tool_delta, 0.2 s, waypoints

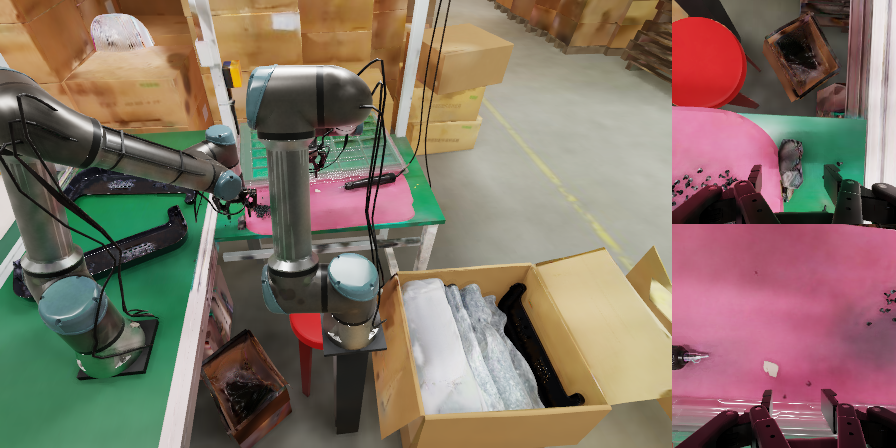R -102 819 1093, 0 100 -1, -97 0 -25, 50. L -326 843 905, 0 100 0, -99 0 -17, 62. Camera 1670, 0 70 71, 100 0 0

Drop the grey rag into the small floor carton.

R521470534500500500499 L500500524500500499500
